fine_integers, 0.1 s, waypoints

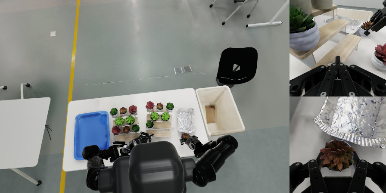R 253 -317 25, 50 11 -86, 21 -98 -1, 61. L 269 -45 68, 44 -79 -41, -87 -49 0, 0. Camera 24 4 1356, 41 0 -91, -4 -100 -1
25305,-31723,2495,-29532,-3053,-8055,6080,26854,-4547,6779,19504,-11436,12558,0

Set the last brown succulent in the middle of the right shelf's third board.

24343,-30686,6495,-29672,-3033,-8022,4908,26880,-4323,6578,19564,-11515,12586,0
